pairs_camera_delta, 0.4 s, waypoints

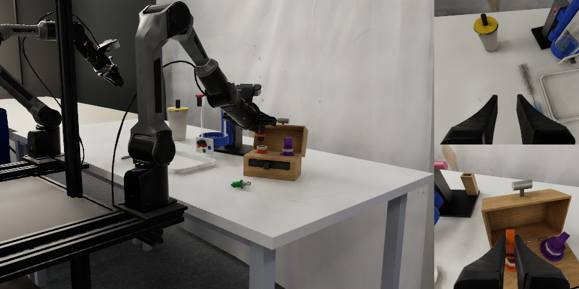R 124 -47 1298, 50 36 79, 81 12 -57, 10. L -341 -216 1531, 52 64 56, 59 20 -78, 25. Camera 349, 0 -98 -20

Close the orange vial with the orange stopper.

R: position x=+2 y=+5 z=-2 rotation rx=+0.4 ry=+0.0 rz=+0.0 grip=-10 | L: grip=+1
